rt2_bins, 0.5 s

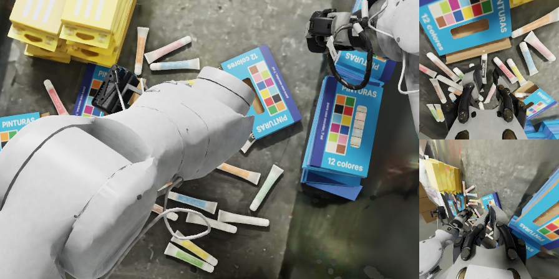R 558 -98 137, 20 54 -82, 15 -84 -52, 0. L 425 105 20, 13 34 -93, 94 -34 1, 21. Camera 234 4 1051, 16 2 -99, 13 -99 0

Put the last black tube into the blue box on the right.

0 128 128 128 128 128 128 255 125 133 128 128 128 128 210
